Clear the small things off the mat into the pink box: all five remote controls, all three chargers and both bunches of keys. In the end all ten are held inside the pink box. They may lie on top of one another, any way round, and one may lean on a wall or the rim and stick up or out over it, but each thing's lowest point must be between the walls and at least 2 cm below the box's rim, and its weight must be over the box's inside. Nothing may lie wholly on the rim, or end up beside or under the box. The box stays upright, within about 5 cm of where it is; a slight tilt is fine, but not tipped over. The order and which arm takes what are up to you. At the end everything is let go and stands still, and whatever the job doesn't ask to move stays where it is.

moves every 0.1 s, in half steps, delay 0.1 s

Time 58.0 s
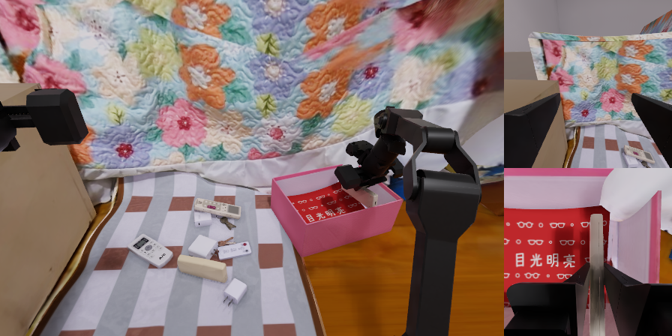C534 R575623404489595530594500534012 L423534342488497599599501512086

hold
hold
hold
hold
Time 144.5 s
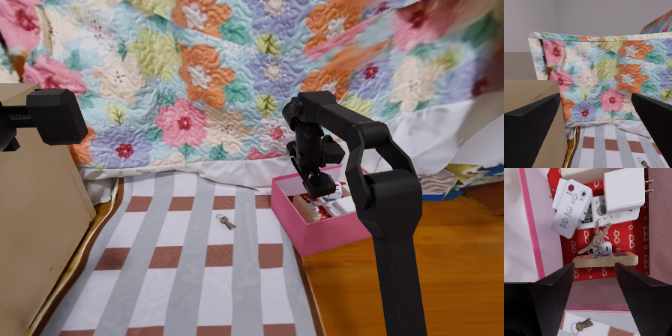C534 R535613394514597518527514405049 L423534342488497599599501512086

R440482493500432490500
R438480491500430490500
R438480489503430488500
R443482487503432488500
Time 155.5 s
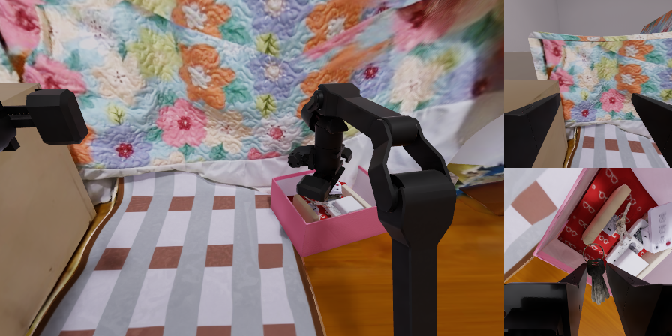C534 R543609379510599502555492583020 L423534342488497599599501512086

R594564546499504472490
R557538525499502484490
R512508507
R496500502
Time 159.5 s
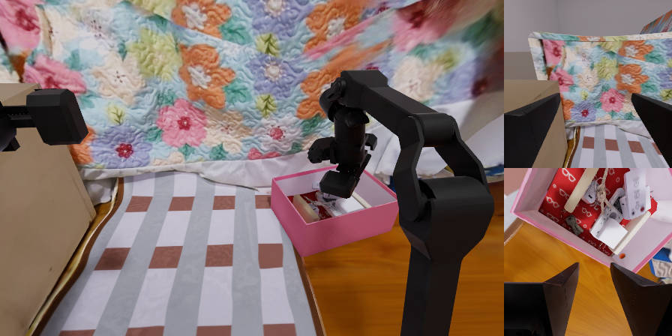C534 R556599375524597511554478581038 L423534342488497599599501512086

hold
hold
hold
hold
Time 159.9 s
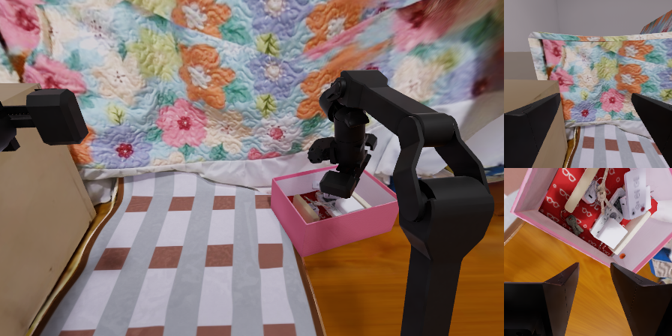C534 R556599375524597510554478581038 L423534342488497599599501512086

done
